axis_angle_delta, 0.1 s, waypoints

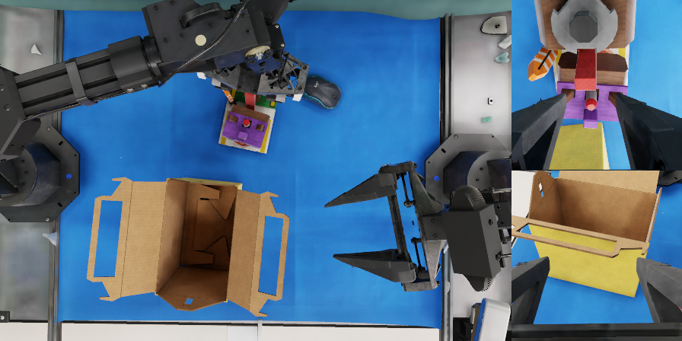R -65 -122 295, -19 90 -40, 98 20 0, 64. L 151 2 194, 1 1 -100, -21 -98 -1, 35. Camera 3 -3 722, 2 0 -100, 2 -100 0

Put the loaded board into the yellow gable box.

right position: 0.0 0.2 -0.9; rotation: -0.90 0.06 -0.42 1.1; gripper: 6.4
left position: 0.3 0.4 0.3; rotation: -0.72 0.06 0.69 1.5
